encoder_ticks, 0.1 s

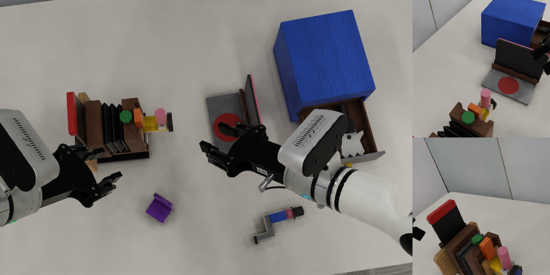R joints 6 100 -124 -107 46 31 2, 359 -24 173, 55 67 -51, 63 -72 -27, 38. L joints -28 -54 133 110 -92 -33 25, 336 149 204, 31 -55 -78, -88 -47 -2, 38. Camera 168 24 921, 26 -4 -97, -14 -99 0
2119,3185,632,829,2566,2401,2071,38,1728,1435,3562,3303,1000,1677,2328,38

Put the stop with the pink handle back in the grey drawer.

2135,3164,573,899,2620,2265,1993,39,1879,1446,3501,3310,873,1716,2528,38
